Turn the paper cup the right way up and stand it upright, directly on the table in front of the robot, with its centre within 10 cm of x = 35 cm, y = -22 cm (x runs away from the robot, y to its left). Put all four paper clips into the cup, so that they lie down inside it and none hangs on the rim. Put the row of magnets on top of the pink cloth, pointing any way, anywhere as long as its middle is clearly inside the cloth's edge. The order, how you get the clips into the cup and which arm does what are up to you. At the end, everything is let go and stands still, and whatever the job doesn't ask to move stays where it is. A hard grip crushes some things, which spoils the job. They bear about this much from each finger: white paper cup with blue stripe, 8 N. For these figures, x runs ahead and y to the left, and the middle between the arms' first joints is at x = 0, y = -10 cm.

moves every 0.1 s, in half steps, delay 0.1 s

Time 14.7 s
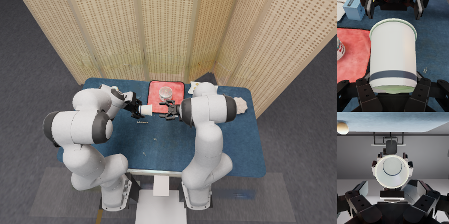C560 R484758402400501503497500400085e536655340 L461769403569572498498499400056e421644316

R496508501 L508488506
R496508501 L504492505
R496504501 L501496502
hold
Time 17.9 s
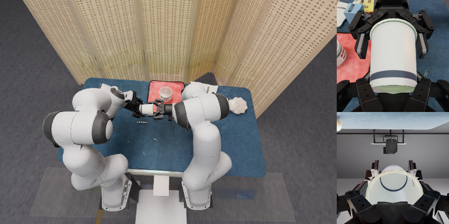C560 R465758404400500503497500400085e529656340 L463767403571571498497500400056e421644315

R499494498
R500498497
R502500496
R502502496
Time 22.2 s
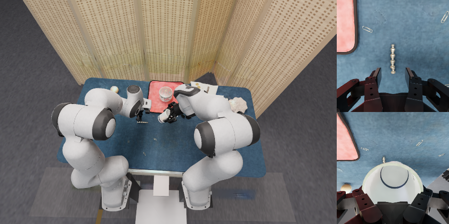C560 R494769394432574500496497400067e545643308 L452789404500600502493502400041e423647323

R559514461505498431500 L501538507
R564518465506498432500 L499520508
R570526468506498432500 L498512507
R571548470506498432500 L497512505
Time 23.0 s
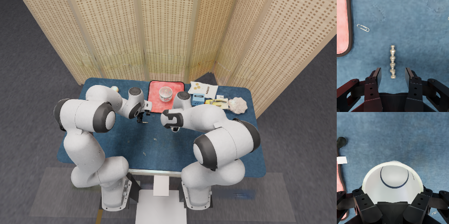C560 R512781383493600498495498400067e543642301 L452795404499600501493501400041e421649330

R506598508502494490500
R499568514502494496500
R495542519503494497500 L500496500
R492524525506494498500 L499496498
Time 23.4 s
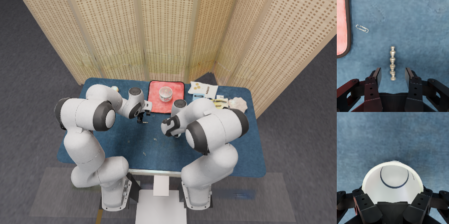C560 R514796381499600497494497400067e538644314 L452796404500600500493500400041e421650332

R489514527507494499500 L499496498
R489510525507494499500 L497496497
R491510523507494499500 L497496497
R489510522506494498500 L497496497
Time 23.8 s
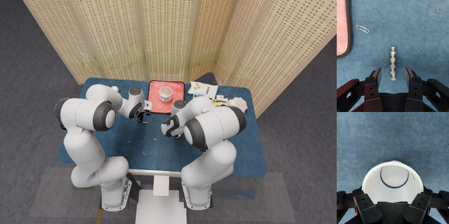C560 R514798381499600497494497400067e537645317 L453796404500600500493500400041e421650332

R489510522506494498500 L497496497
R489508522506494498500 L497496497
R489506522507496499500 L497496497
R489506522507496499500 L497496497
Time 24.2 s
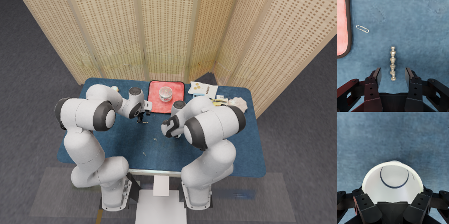C560 R514799381500600497495497400067e537645318 L453796404500600500493500400041e421650332

R489506522506496501500 L497496497
R491506518 L499496498
R493504514 L499496498
R496504508 L499496498
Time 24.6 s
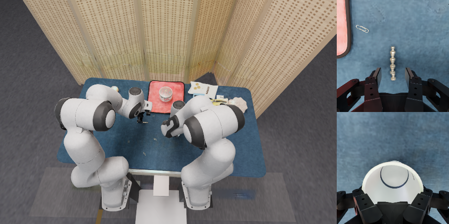C560 R513799383500600499496499400067e536646319 L452796404500600500493500400041e421650332

hold
hold
R502496499
R502496499
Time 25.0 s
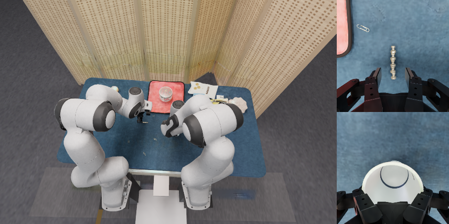C560 R513800384500600499497499400067e536646321 L452796404499600500493500400041e421650331

R502496499
R502496499
R502496499
R502496499
R502496499
R502496499
R502496499
R502496499
R502496499500500500518 L501522502
R502496499500500500518 L503544503502498499500
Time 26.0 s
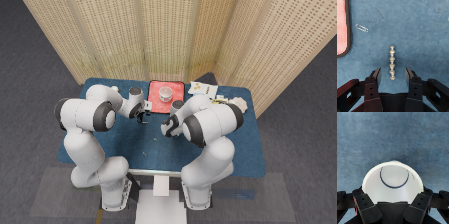C560 R513800384500600499497499400068e536646321 L452796404499600500493500400041e421650331

R500496497500500500517 L503556503
R500496497 L505566506
R500488497 L508564509498500494500
R499480496 L509558511498500494500
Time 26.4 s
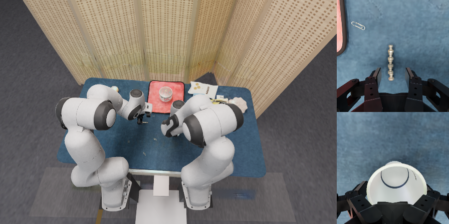C560 R513800384500600499496499400085e536646320 L452799403497600501494500400041e421651333

R499460496 L509548514498500494500
R499442493 L508538519
R501422492 L509532521
R499406493 L508528522
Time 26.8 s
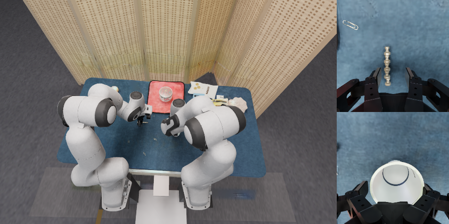C560 R513795385500600500496500400085e537645316 L451803402498600499494499400041e421653337

R498426491 L509526521
R498452491 L509526521
R497480490 L509526521
R497502487 L508526519
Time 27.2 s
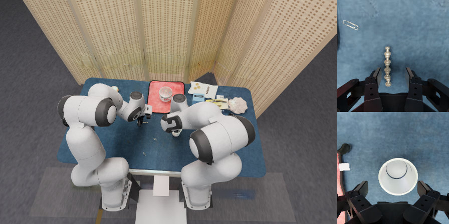C560 R513784386500600501496501400085e541643305 L452804402498600499494499400041e421653337

R497510484 L507526520
R497512484 L507524518
R495510488 L506522511
R495506494 L505514503
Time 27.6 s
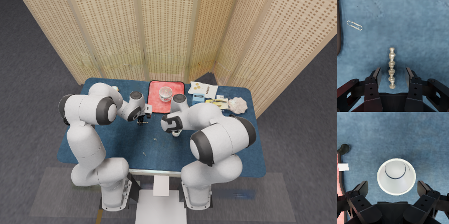C560 R514784385501600500497500400085e541643304 L452806404499600500494500400041e420654340

R496504498 L503506500
R496502501
L499492498
L497492497
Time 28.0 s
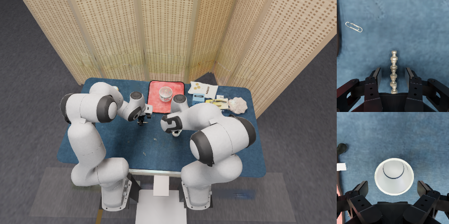C560 R513785384500600500497500400085e541643304 L453808405501600499494499400041e420656343

L497492497
L496492498
L495492497
L495492497
L495492497
L495492497
L496494495
R498500504 L496496493
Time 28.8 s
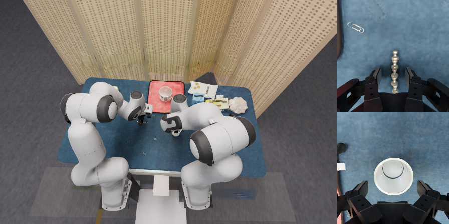C560 R513785384500600499497499400085e541643304 L453807405500600500494500400041e420656342

R498498504 L496498493
R498498504 L496500493
R498498504 L499500496
hold
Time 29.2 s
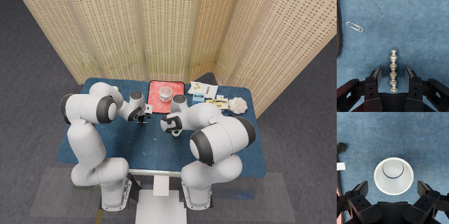C560 R513785384500600499497499400085e541643304 L453807405500600500494500400041e420655341

hold
hold
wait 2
L501500502500500500460
L501500502500500500460
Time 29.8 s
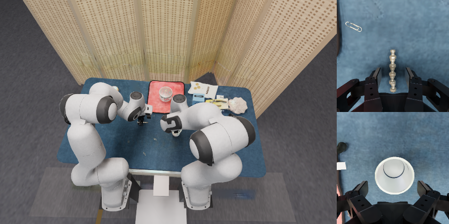C560 R513785384500600499497499400085e541643304 L453807404500600500494500400041e420655341

L501500502500500500460
L501500502500500500473
L501500502500500500487
L500502500500500500488
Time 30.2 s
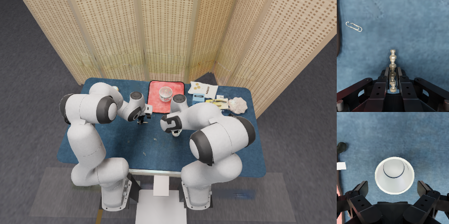C560 R513785384500600499497499400085e541643304 L452807404500600500494500400011e420655341

L500502500500500500488
L500502500500500500488
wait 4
L505462509
L510424518
L529414551
L543418584
L557444606
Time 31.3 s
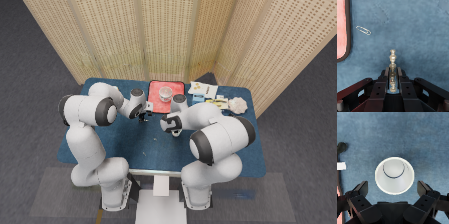C560 R513785384500600499497499400085e541643304 L455800408499600500495500400011e421653338

L569476620
L578502622495500494490
L585522627492500494490
L581548625492498494490
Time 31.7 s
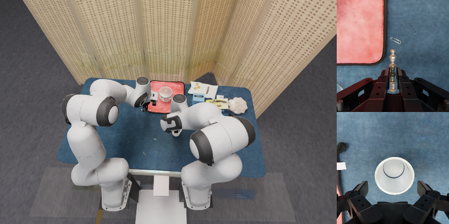C560 R513785384500600499497499400085e541643304 L462790423498600503493503400011e423655340

L575566625493498495490
L553572591
L531570560
L516560531
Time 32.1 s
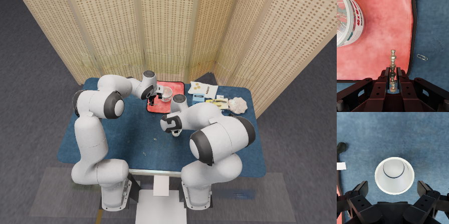C560 R513785384500600499497499400085e541643304 L472796438500600501494501400011e425664352

L505546519
L504532515
L504526515
L507522515
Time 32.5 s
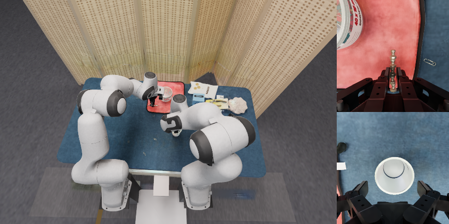C560 R513785384500600499497499400085e541643304 L472802439500600499494499400011e426669357

L508524516
L510526515
L510526515
L511524517
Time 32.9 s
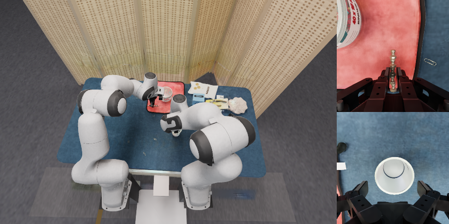C560 R513785384500600499497499400085e541643304 L472803439499600499494499400011e426670357

L510520518
L511518519
L510516518
L510516518
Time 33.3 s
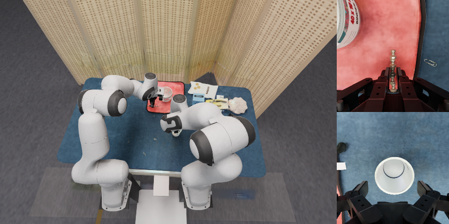C560 R513785384500600499497499400085e541643304 L472803439499600499494499400011e426670358

L510516515
L506514511
L504508507
hold
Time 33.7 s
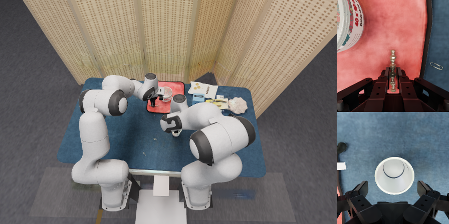C560 R513785384500600499497499400085e541643304 L473805441500600500494500400011e426672359

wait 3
L499498496
L499498496
L499498496
L499498496
L499498496
L499498496
R473486489502508499460 L499498496500500500516
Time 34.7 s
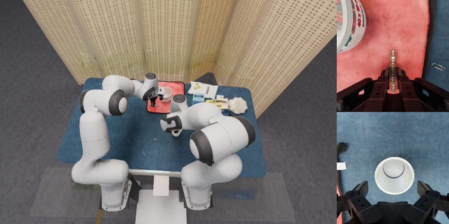C560 R513785384500600499497499400085e540643304 L473806441500600500494500400011e426673360

R444472479502518499460 L499498496500500500516
R408472465502528499460 L499478496500500500516
R385474455502534499460 L499458496500500500510
R375484450503538500475 L495412494
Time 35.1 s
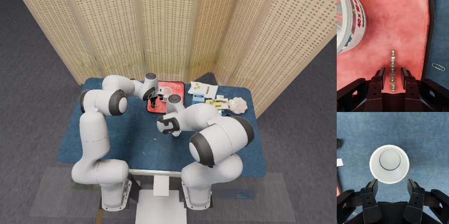C560 R505783382501600499486499401048e539643303 L473806441500600500494500400027e426672359

R377492449501540502484 L492368491
R389520454501538502500 L469344472
R399546459500536500500 L443336454
R427576475498526501500 L407364426
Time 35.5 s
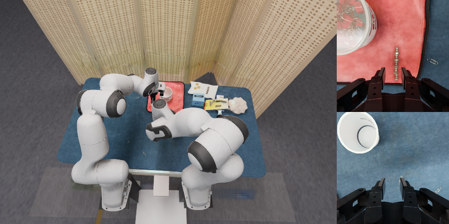C560 R486782373501600500467501406027e536643302 L473791443500600502495502400028e426666353

R450602490498516501500 L379394405494504499500
R471598503498508501500 L365424391494504499500
R484584508 L362440384494504499500
R489554512 L366446383496504498500
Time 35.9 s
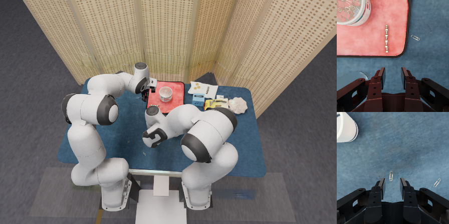C560 R479792369501600500458500409027e531645311 L457776435499600502495502400028e422654338

R494528518 L371444386
R497510518 L374442389
R498502517 L374442392
R502502514 L372442393
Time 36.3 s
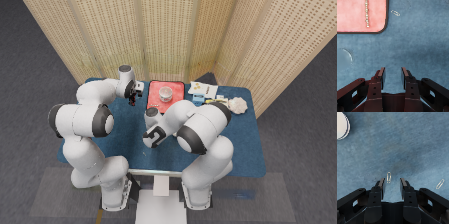C560 R478797369501600498457498410027e528647318 L438769422499600500495500400028e421646321

R503504513 L372442393
R503504510 L374442392
R504506507 L378442394
R503506503 L390446399
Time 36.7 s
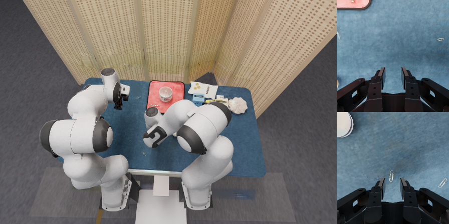C560 R478797371501600500457500410027e528647318 L418762410498600500495500400028e423643305

R500506497 L402452407
R499506496 L432462424
R498502494 L456472441499504496500
R499500496 L482484460498504494500
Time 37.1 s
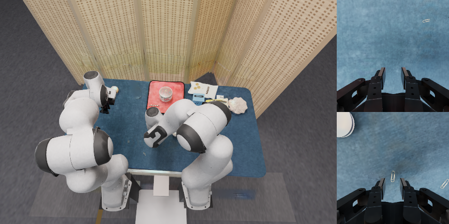C560 R478797371500600500457500410027e528647319 L402756399498600501496500400028e425642293

L498490473498504494500
L505494481498504494500
L506496482498504494500
L506496482499504496500
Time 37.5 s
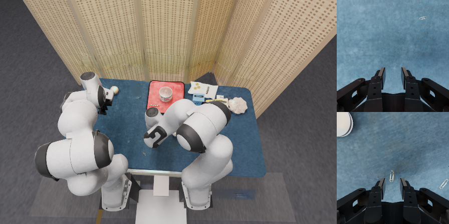C560 R478798371500600499458500409027e528647319 L400755397498600500496500400028e426643291

L504496483501504494500
L504494486501504494500
L503494487
L501494492
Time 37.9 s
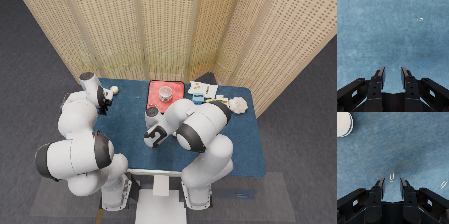C560 R478798371500600499458500409027e528647319 L401755396500600500494500400028e426643290

L502496496
hold
hold
hold
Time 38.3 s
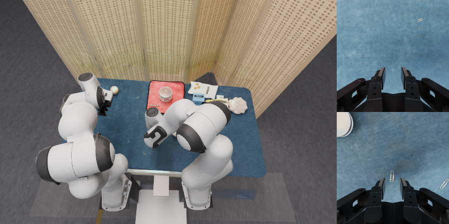C560 R478798371500600499458500409027e528647319 L401754395500600500494500400028e427643288

L500502503
L500502503
L500502503
L500502503
L500502503
L500502503
R498516501500508500500 L500502503
R498530504500514500500 L500502503
R498540504500514500500 L500502503
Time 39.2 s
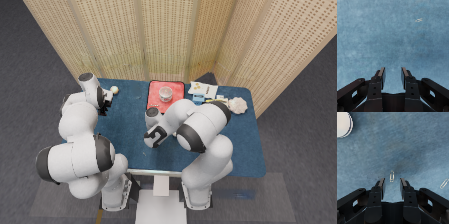C560 R478798371500600500456500410027e528647319 L401754394500600500494500400028e427643288

R498548504500510500500 L500502503
R497552503 L500502503
R494546502 L500502503
R493542501 L500502503
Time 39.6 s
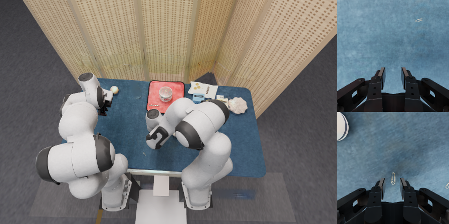C560 R478801371500600501451501413027e527648322 L401754394500600500494500400028e427643288

R490536503 L500502503
R489532506 L500502503
R489528506 L500502503
R489526506
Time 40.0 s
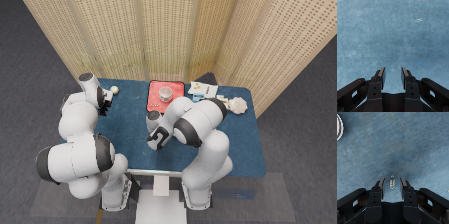C560 R479804371500600501451501413027e526649325 L401754394500600500494500400028e427643288

R488526507
R488526507
R489526509 L498500504
R489524509 L498498504
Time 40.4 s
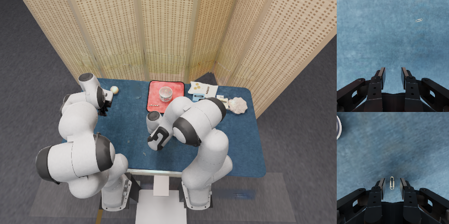C560 R479805370500600501451501413027e525650326 L401755394500600500494500400028e427643288

R489524509 L498498504
R489524509 L498498504
R488524510
R489522509
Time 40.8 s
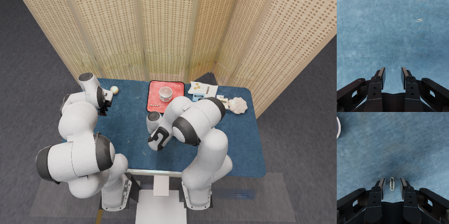C560 R479806370500600501451501413027e525650327 L401754395500600500494500400028e427643289

R489520509
R489516509
R492514509
R491512508
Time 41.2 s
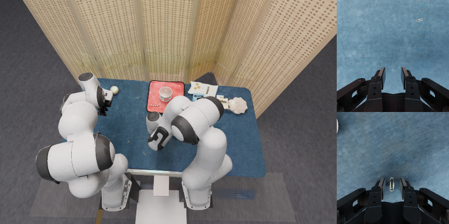C560 R478807371500600500451500413027e524651328 L401754395500600500494500400028e427643289

R494510505
R497506503
R497504503
R498504501
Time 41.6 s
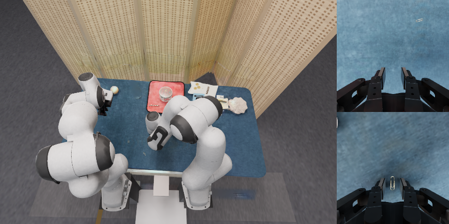C560 R478808371500600500451500413027e523652329 L401754395500600500494500400028e427643289

R497504503
R497504503
R497504503
R497504503
R497504503
R497504503
R497504503
R497504503498500501473
R497504503498500501473
R497504503498500501474
R508500509498502501489
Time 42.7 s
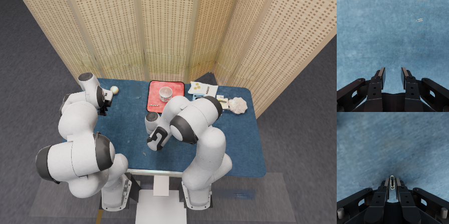C560 R477808370500600500452500412009e523652329 L401754395500600500494500400028e427643289

R511500507498502501493
R510500502498502501493
R510500502498502501493
R510500502
R510500502
R510500502
R508500501
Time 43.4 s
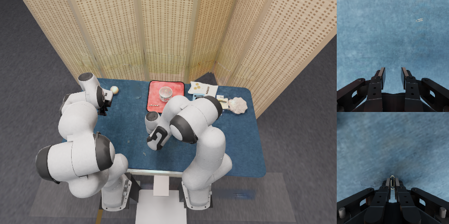C560 R477808371500600501451501413007e523652329 L401754395500600500494500400028e427643289

R506460498
R503418495
R510378497
R520346499
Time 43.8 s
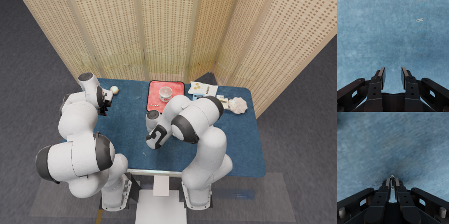C560 R476805372498600498450498414007e525651327 L401754395500600500494500400028e427643289

R553342508505496496493
R583354512505496496493
R616396515505498496493
R641436516
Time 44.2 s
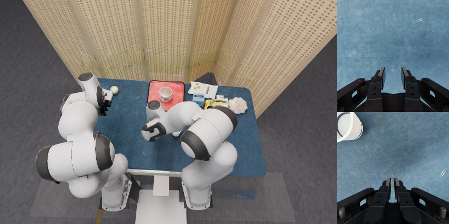C560 R481786376499600499451499413007e532644311 L401754395500600500494500400028e427643289

R651470515
R649488514
R633496509
R616498508
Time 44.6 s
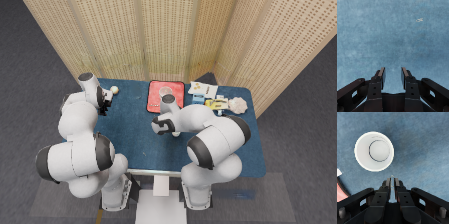C560 R501782383500600500450500414007e538643303 L401754395500600500494500400028e427643289

R585494502
R560492497
R534490490503494497493
R517490486503494497493
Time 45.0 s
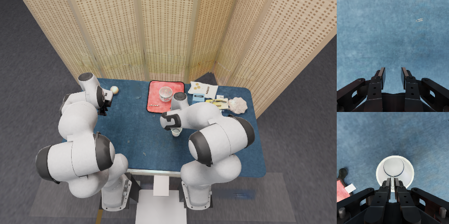C560 R514783386499600498449498414007e540643303 L401754395500600500494500400028e427643289

R510490484503494497493
R509490482503494497493
R509490482503494497493
R509490482503494497493
R508488485
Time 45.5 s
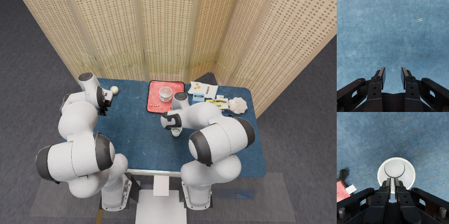C560 R515783385499600498450498414007e540643303 L401754395500600500494500400028e427643289

R507488489
R502488493
R500492497
hold
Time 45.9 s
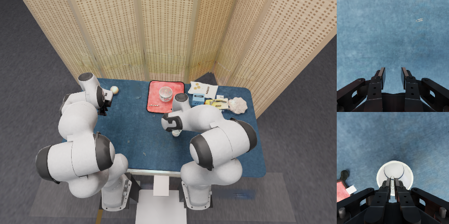C560 R516782384500600500451500413007e540642300 L401754395500600500494500400028e427643289

hold
R496504501
R496506501
R496506501
R496506501
R496504501
R497504500
R497504500
R498504501
R498504501
R494532499
